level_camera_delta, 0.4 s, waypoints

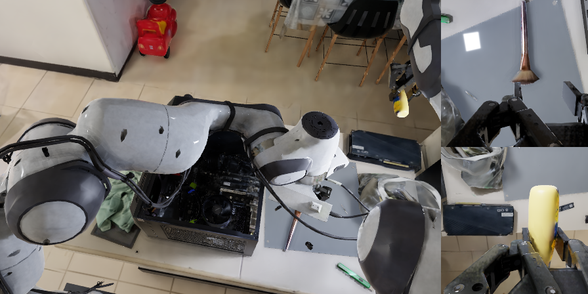R 451 558 490, -5 100 1, -98 -5 19, 32. L 225 781 310, 11 99 -3, -90 11 43, 50. Camera 966, 0 85 52, 100 0 0

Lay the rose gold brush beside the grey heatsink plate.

R532479498499500495468 L518531491503502511501
